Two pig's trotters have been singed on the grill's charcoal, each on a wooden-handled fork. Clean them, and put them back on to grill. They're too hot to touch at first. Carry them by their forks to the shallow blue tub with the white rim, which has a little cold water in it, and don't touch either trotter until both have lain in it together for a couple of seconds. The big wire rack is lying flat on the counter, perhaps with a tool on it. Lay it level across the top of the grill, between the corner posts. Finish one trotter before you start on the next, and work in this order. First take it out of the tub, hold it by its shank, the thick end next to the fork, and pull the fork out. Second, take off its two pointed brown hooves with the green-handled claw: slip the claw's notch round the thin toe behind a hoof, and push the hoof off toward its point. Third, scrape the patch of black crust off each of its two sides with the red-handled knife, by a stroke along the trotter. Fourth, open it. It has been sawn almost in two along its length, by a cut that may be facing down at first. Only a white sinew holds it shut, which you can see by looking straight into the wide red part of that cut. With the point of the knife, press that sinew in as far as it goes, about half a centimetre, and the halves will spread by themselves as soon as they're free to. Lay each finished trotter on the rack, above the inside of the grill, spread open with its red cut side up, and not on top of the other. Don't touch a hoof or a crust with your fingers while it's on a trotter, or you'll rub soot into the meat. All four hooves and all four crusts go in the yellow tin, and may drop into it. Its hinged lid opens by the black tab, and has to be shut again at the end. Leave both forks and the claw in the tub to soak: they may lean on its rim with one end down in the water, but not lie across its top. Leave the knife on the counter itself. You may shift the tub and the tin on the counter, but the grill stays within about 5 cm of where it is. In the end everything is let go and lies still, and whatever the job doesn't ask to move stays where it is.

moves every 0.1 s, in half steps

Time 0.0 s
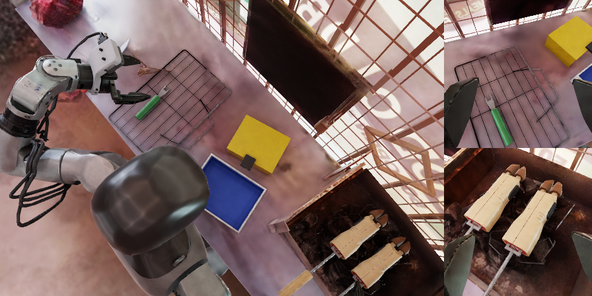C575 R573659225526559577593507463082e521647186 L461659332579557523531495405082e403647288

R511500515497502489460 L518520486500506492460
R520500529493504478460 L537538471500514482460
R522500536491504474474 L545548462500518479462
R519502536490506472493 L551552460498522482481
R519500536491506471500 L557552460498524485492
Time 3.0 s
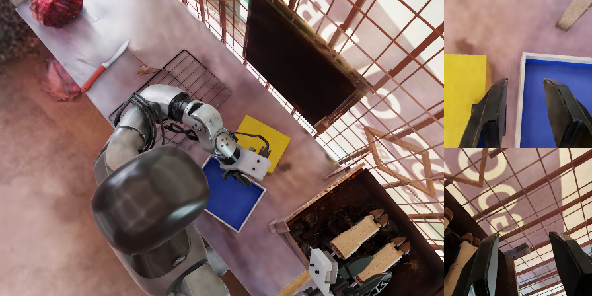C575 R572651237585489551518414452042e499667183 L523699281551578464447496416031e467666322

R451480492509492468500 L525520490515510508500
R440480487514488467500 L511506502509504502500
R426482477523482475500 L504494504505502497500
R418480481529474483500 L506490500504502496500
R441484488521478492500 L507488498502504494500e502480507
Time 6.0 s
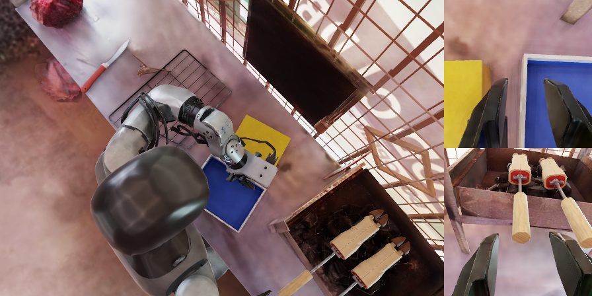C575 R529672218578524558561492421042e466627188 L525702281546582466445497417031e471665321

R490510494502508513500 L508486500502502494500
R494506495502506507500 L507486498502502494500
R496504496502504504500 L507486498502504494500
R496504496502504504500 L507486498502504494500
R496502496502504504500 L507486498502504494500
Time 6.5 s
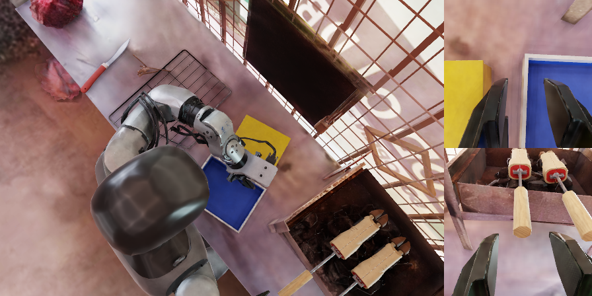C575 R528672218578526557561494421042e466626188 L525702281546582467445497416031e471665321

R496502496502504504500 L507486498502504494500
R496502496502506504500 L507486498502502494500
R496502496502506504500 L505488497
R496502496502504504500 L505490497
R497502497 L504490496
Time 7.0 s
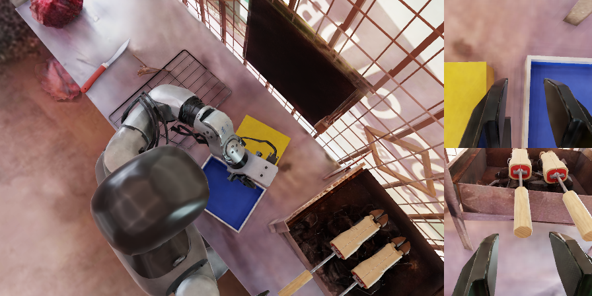C575 R528672218578526557561494421042e466626188 L525702282547582468445498416031e472664321

R496502496502504504500 L504490496
R497502495500506503500 L503490497
R497502495500506503500 L503490497
R496502496 L503490497
R497502497 L503490497
R497502497 L503490497
R496504496 L503490497
R496502496 L503490497
R496502496 L503490497
R496502496 L503490497
R496502496 L503492497
R496502496 L501494499
R496502499
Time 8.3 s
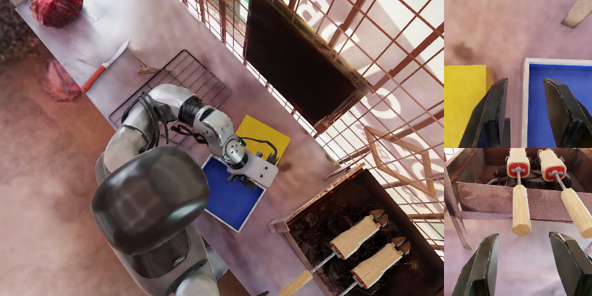C575 R528673217578527556559495420042e466625189 L526701281548581467445499417031e472664321

hold
hold
hold
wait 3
R516506512497500500500 L505516497500502500500
R530512521496502502500 L507528495
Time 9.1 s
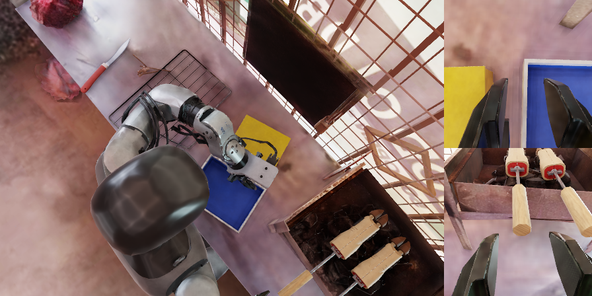C575 R529673218579527555558495419042e466626188 L526701281548581466444499417031e472664321

R530510521494502500500 L508530497
R525510520 L505530497
R524508516 L505528497
R522508517e530510478 L505528497
R515504510e527502484 L504520498
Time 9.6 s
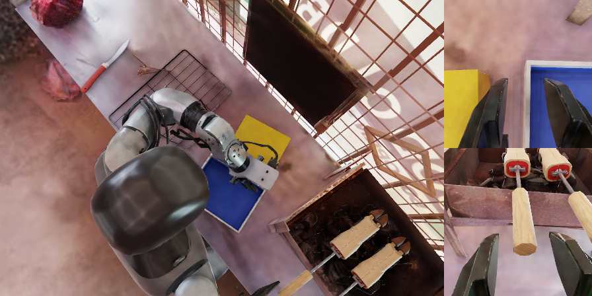C575 R534675222579529553557494418042e469629185 L527706280548581467444499417031e472667320

R513502509 L503516497
R515500508 L501516499
R516502512 L503520497
R516502512 L503520497
R516502512 L503520497
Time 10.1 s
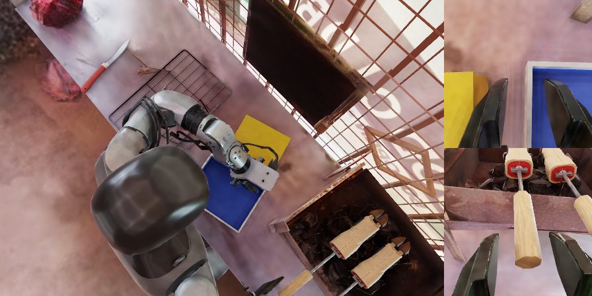C575 R536676224579529554558493419042e473630183 L527709280548581467444499417031e472668319

R512500508e521500492 L500514497
R507498504e517496493 L500510497
R504496501501500499460 L500506497500502500470
R503498497500502500460 L499506499500502500470
R501498499500502500473 L499506499499500501484
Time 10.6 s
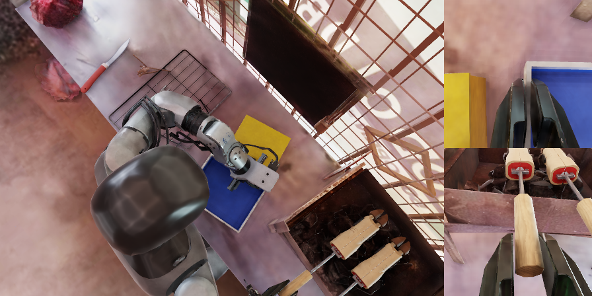C575 R537676225579529554558493419018e476630181 L528710279548581466443499418004e472668319

R503498500500500500483 L500504500
R503500500500500500483 L500504500
R503498500500500500483 L500506500
L500504500
L500504500
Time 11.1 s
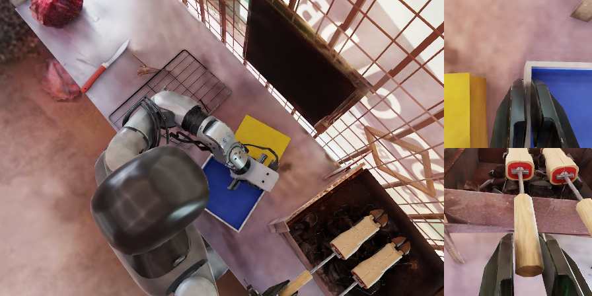C575 R537676224579530554558493419018e476629181 L528710279548581466443499418004e472668319

L500504500
L500506500
L500506500
L500504500
L500504500
L499506499
L500504500
L500504500
L500504500
L500504500
L500506500
L500504500
L499504499
L491504489500516500498
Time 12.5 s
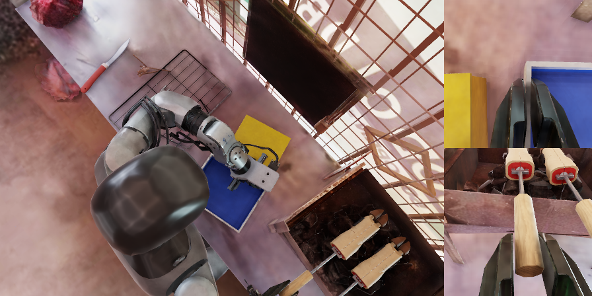C575 R538676224579530554558493419018e476629181 L528710280548581466443499418004e472668319

L483504480500530500498
L476506473500542500498
L471506469499546501498
L468506469501548501498
L466506469501548501498
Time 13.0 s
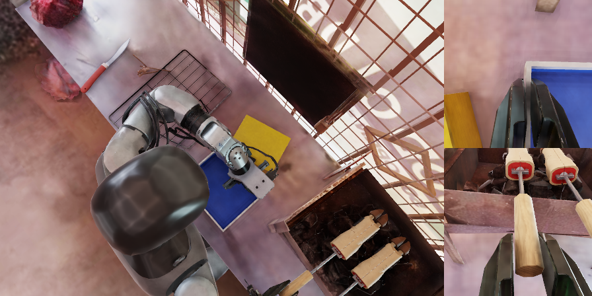C575 R538676224579530554558493419018e476629181 L524710275537581454422500437004e472664320

L464506471500544503498
L467504476500538503498
L471504482500532503498
L478504489500520503498
L481504488499518501498
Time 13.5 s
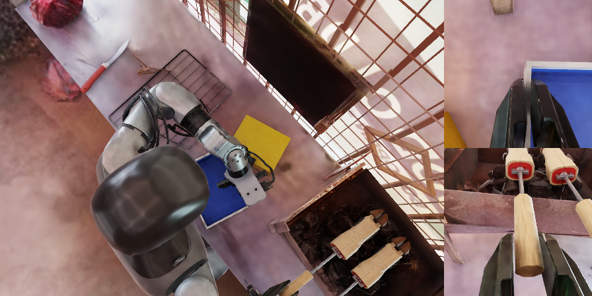C575 R538676224579530554558493419018e476629181 L519710271526581447410499456004e473662321

L481504488500518500498
L479504487500522500498
L479504487501522501498
L481504488501520501498
L485504492501512501498
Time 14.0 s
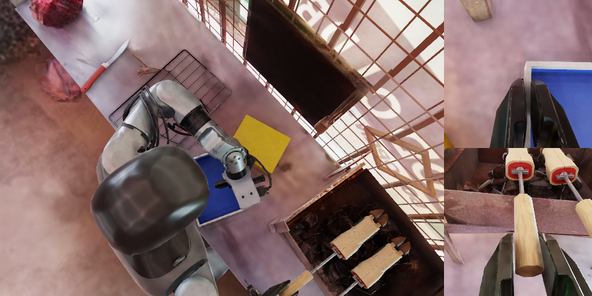C575 R538676224579530554558493419018e476629181 L517710269520581444406500466004e473661321

L490504496500506503498
L494504498
L494504498
L496504499
L496504499
L496504499
L494504498
L494504498
L496504499
L496504499
L496504499
L496504499
L496504499
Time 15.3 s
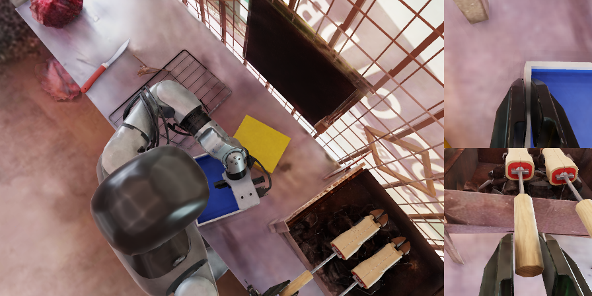C575 R538676224579530554558493419018e476629181 L516710268518581444405499469004e473661321

L496502499
L496502499
L496502499500502500520
L496502499500502500520
L499500499500500500514
L503498500
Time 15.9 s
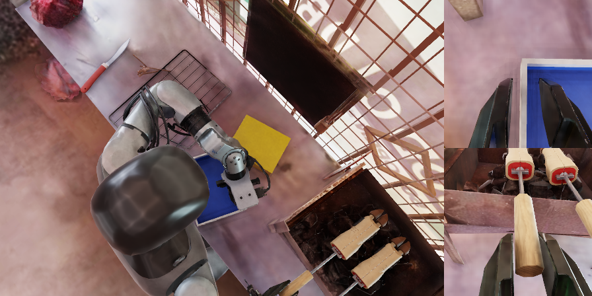C575 R538676224579530554558493419018e476629181 L515711268516581444405498470022e473661321

L503498500
L504496498
L504496498
L501466501498500496512
L502436504500500494512
L492426527497504479507
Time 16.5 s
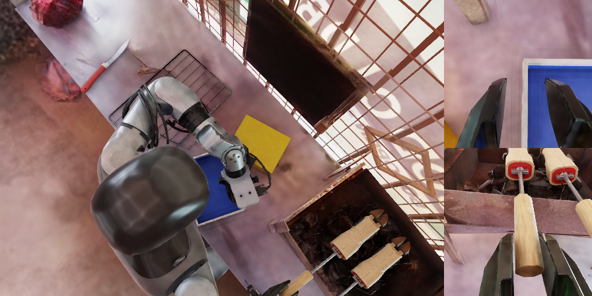C575 R538676224579530554558493419018e476629181 L515705270518581444405501470033e471658322

L483438546495508466500
L481452563499512456500
L486458555506520452500
L490468553511522451500
L494476548514522454500
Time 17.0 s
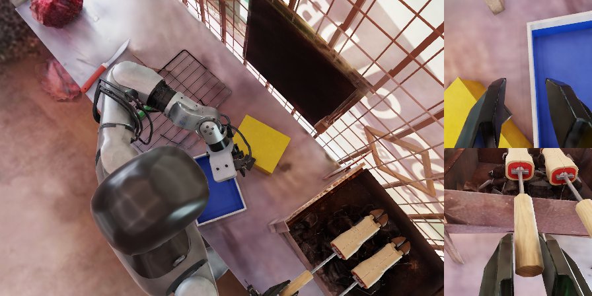C575 R538676224579530554558493419018e476629181 L511697284535575445406528478034e453652327

L499484528511516467500e454502497
L502488528514512467500e461504495
L505488531513510464500
L506488529512508468500
L506490524517508469500
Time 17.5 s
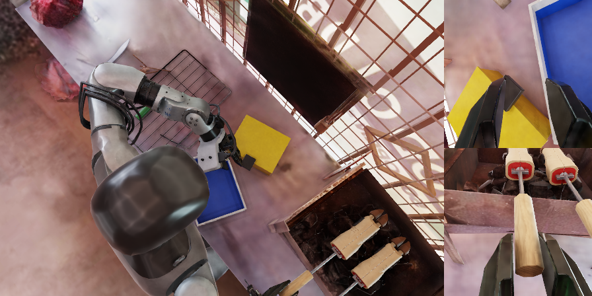C575 R538676224579530554558493419018e476629181 L510696290546571447413549490034e444652327

L505494521521506468500
L502496518518502473500
L502496510520502472500
L502498513527500470500
L501504514534498468500
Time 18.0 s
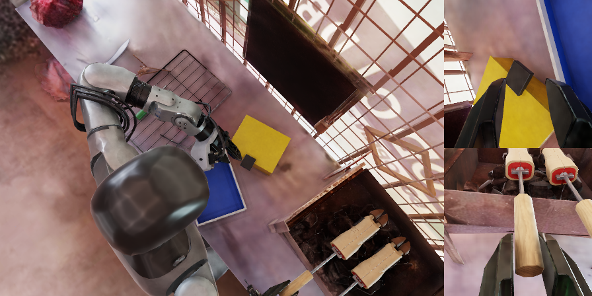C575 R538676224579530554558493419018e476629181 L510696293558569457424564500034e440650326

L501504511535496467500
L502504510535494467500
L502504510538492467500
L503500505526496477500
L503496503512498487500
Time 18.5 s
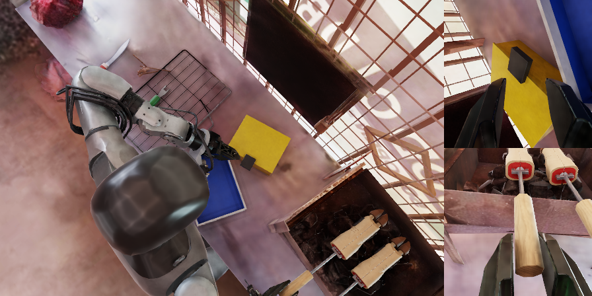C575 R538676224579530554558493419018e476629181 L510698296574564477438577517034e437652325

L503494500502500494500
L500496497
L498498496
L498498496
L498498496
L498498496
L498498496
L498498496
L498498496
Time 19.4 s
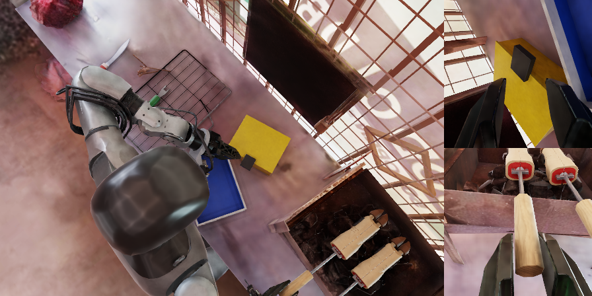C575 R538676224579530554558493419018e476629181 L510698296575563478440578517034e437652325

hold
hold
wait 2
L511510497
L525522493500502500500
L534530492
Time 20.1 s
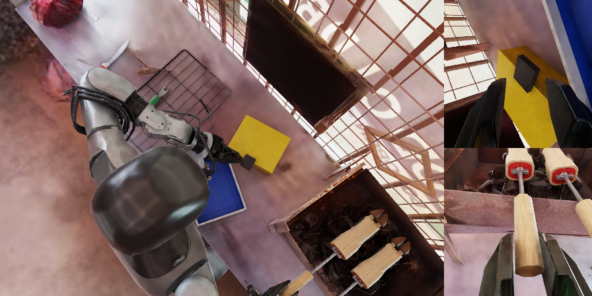C575 R538676224579530554558493419018e476629181 L513699293575562475441579517034e439655325

L533532500
L533528500
Re517496496 L531526501
Re520494496 L523498504492490500494
L513468512479480503494
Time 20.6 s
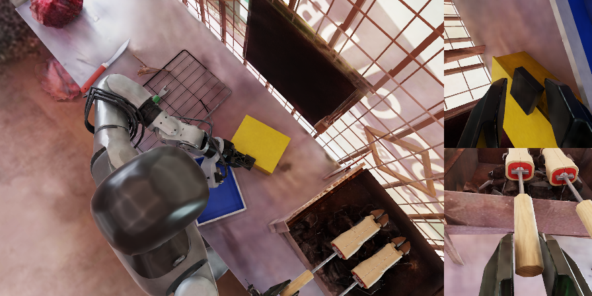C575 R538676225579530554558493419018e478629181 L518704292575562476440579517032e445661325

R497476500501498499490 L511448515466472502500
R497452500 L512440513462472501500e486494498
R494440510504482496490 L516440515462470498500
R493438520511468491490e529450518 L518436519464470498500
R487438526516458488490e539464510 L521438524464472498500
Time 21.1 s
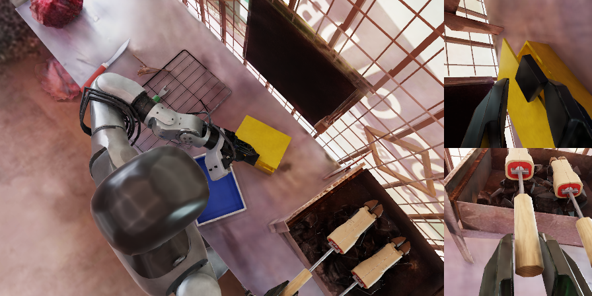C575 R535669226571531563568495427018e481619185 L521693296579558477438576480029e442660325

R486444519515458489490 L520444526463472499500
R485442516515458489490 L524448530462470498500
R486444519515456489490 L523450534462468498500
R483446519512456489490 L526454537463468497500
R483448517512458489490 L526456540463470497500
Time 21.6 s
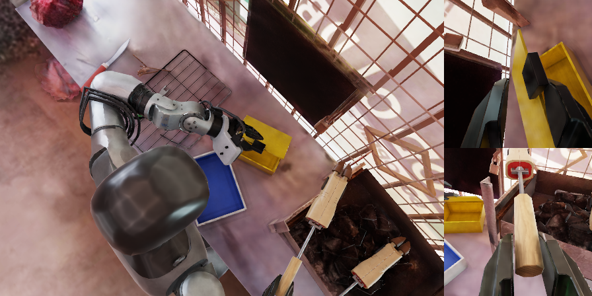C575 R531661230549523584586499450018e490614186 L524684301583553480445567451029e442659325

R477454517509458492490 L528462541463470497500
R473458519510458495490 L528464544463468497500
R461486516503458497490e503504497 L530468545463468497500
R450514514499458499490e491520484 L530468548463468497500
R446548503490464502490 L527472545467472495500
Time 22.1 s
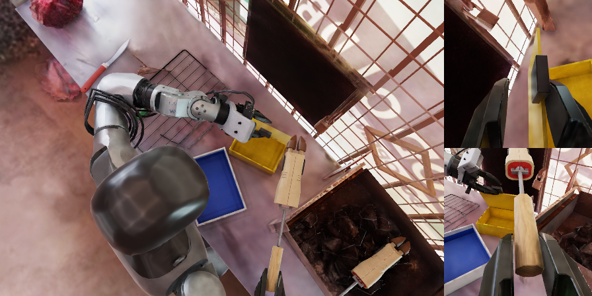C575 R523657234518518597598500482018e494614187 L530679310587547485460549422029e445661325

R446572495485468508490 L522476541470474495500
R451574489485472505490 L521480537476478494500
R455574490483474504490 L522484536474478496500e518522495
R453576490483474504490 L522486536474476496500e521524495
R457570491485476505490 L519486536476478494500
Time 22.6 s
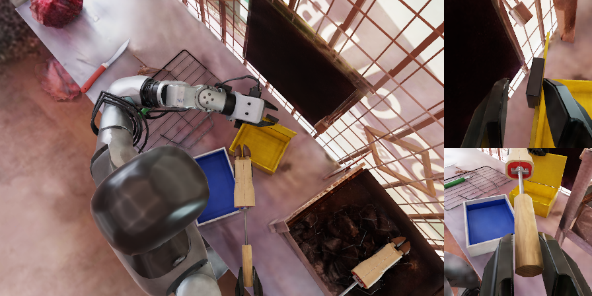C575 R513672234495528596600501505018e496623181 L534677317590543491475533409029e449665325

R457572494483474504490 L516488539476478494500
R456574496480474501490 L519490539474478493500
R459566498482476500490e498536487 L519492533476480494500
R462558501483480501490 L516494527480482496500
R468548503486484501490 L511494523483484495500
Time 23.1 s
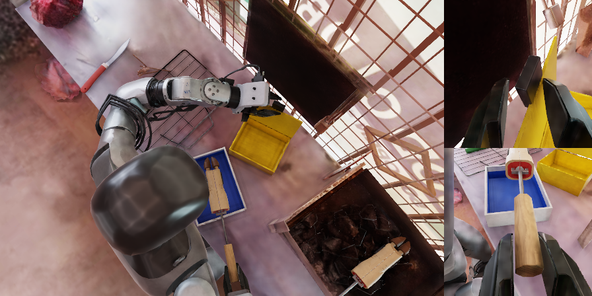C575 R506686234479540589598502522018e497631179 L537677323592540497489518402029e452668324

R468540506487484499490 L510494519486488495500
R473532506491488498490 L509492516488490495500
R479526505493490499490 L509492514491492495500
R482518505496492499490 L509492511491492495500
R489510503 L509492511490492494500
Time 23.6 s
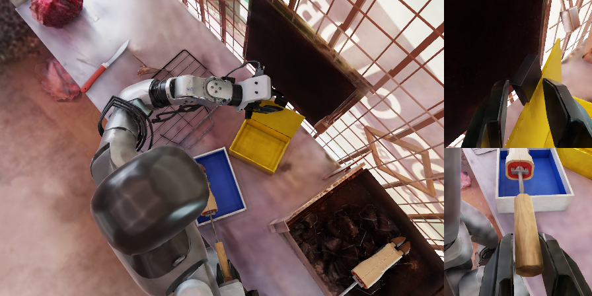C575 R502693234474547584596502529018e498634178 L538678325592539500495513401029e453669323

R492502503 L509492514487490494500
R495498503 L511492518487490494500
R496496502 L511492518484488494500
R497494503 L511492515487490494500
R497494503 L509490508491494495500
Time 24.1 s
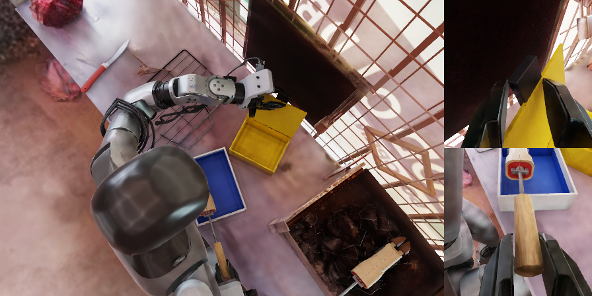C575 R501694234473548583595502530018e497634178 L540679328593537504503504400029e454671322

R497494503 L504490504
R497494503 L503490503
R497494503 L503488503
R497494503 L504488501
R497496503 L503488503
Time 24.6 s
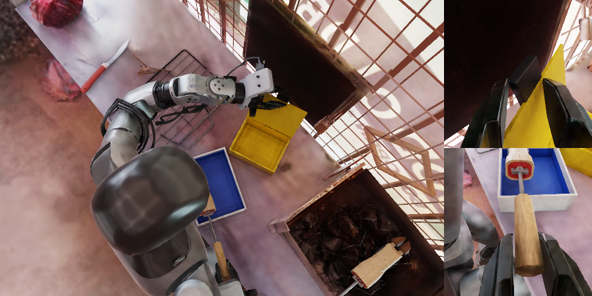C575 R501693234473548584595502530018e497634178 L540679329593537504504503400029e454671322

R497496503 L503488503
L504488501
L504488501
L503490503
L504488501
L504488501
L503488500
L503488500
L504488501
L504488501
L504488501
L504488501
L504488501
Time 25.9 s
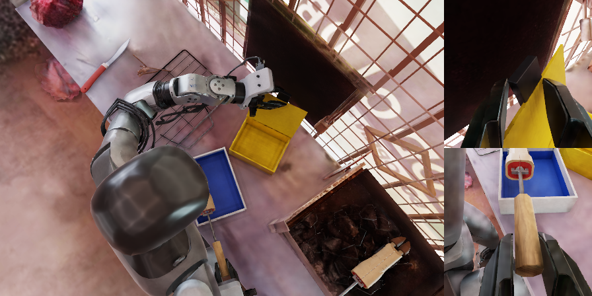C575 R501693235473547584595502530018e497634178 L540679329593537505504503400029e455671322

L503490500
L503490500
L501492499
L501494499
L501496499
L501496499
L501496499
L501496499
L484490499499500499508
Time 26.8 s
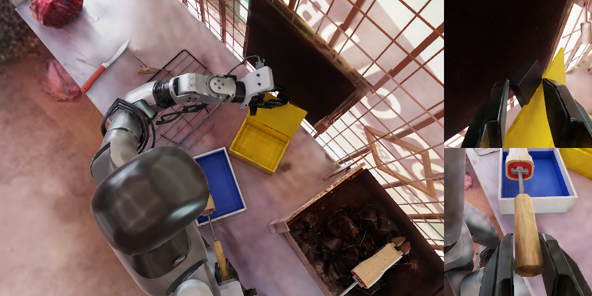C575 R501693235473547584595502530018e497634178 L540678329593536505505502400030e454671322

L467482500494498498508
L445470499497496497505
L433462497499496499500
L447466493
L446490500504488498500
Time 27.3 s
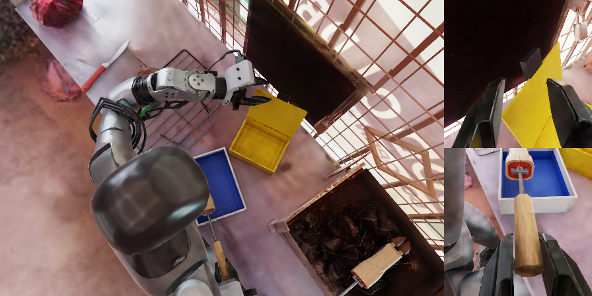C575 R501693235473547584595502530018e497634178 L530673330593535508508501400036e446669323

L438514509507478501500
L444516512510478501500
L448512513511478499500
L444524517511474502500
L442530520512472505500
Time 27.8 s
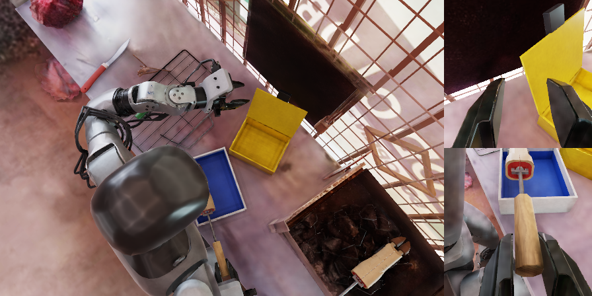C575 R501693235473547584595502530018e497634178 L517679332589538525525505403036e434672318

L445528523513472503500
L443536522510472504500
L439546521509472505500
L437542519507472501500
L434542517507474498500
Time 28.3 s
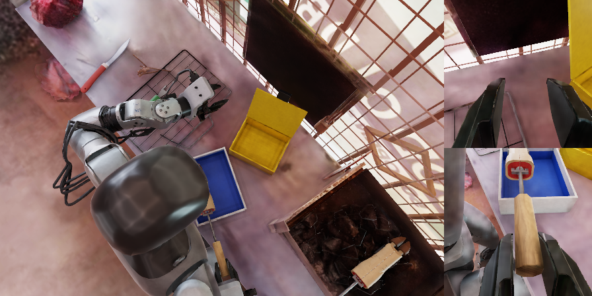C575 R501693235473547584595502530018e497634178 L502690337578540547547511412036e423675307

L433540515507474495500
L457524510508484497500
L455518505505486494500
L441524501502484494500
L421536502501478493500
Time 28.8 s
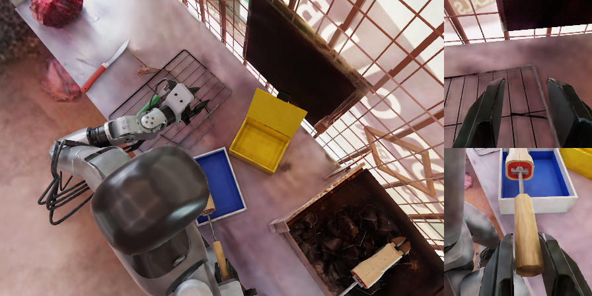C575 R501693235473547584595502530018e497634178 L489697340571536561562510422036e414676294

L449518503504486493500
L448514499502490494500
L436516494498490496500
L417522494496486496500
L446510495500492497500
